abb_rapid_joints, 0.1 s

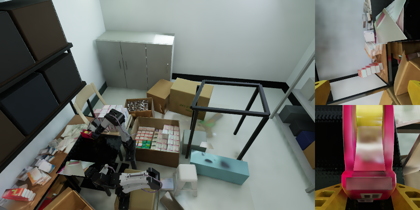R joints -28 100 43 5 -9 -12, 367 -344 43, 62 -14 -77, -22 -98 0, 46. L joints 1 24 17 -18 30 102, 231 111 184, 80 -47 -36, -32 18 -93, 84. Camera -229 623 1300, -1 -74 -67, -100 1 0
T_ROB_R: MoveAbsJ [-27.6,100.0,43.2,5.0,-8.7,-11.6], vmax, fine, tool0;
T_ROB_R: g_MoveTo 46.1;
T_ROB_L: MoveAbsJ [1.4,23.8,16.6,-17.6,29.8,102.3], vmax, fine, tool0;
T_ROB_L: g_MoveTo 84.3;

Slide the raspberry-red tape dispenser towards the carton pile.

T_ROB_R: MoveAbsJ [-26.5,94.1,37.2,5.1,-8.4,-10.7], vmax, fine, tool0;
T_ROB_R: g_MoveTo 26.5;
T_ROB_L: MoveAbsJ [1.4,23.8,16.6,-17.6,29.8,102.2], vmax, fine, tool0;
T_ROB_L: g_MoveTo 85.8;
